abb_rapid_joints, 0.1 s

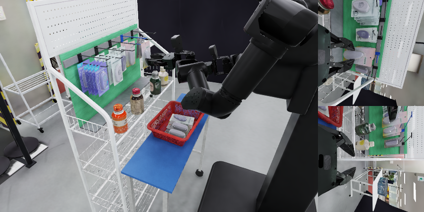R joints 38 -29 0 -116 -27 2 -12, 413 -327 87, 96 0 -30, 0 -100 0, 56. L joints -23 12 -61 -99 37 7 54, 557 -82 225, 98 -17 -11, -15 -98 15, 33. Camera 50 872 618, 36 -76 -54, -91 -42 0
T_ROB_R: MoveAbsJ [38.4,-28.9,-0.3,-115.8,-27.3,1.8,-12.1], vmax, fine, tool0;
T_ROB_R: g_MoveTo 56.2;
T_ROB_L: MoveAbsJ [-23.5,12.2,-60.6,-98.6,36.6,6.6,54.2], vmax, fine, tool0;
T_ROB_L: g_MoveTo 33.0;

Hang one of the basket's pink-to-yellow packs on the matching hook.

T_ROB_R: g_MoveTo 56.1;
T_ROB_L: MoveAbsJ [-25.3,12.4,-61.7,-96.9,37.6,5.4,54.3], vmax, fine, tool0;
T_ROB_L: g_MoveTo 18.7;
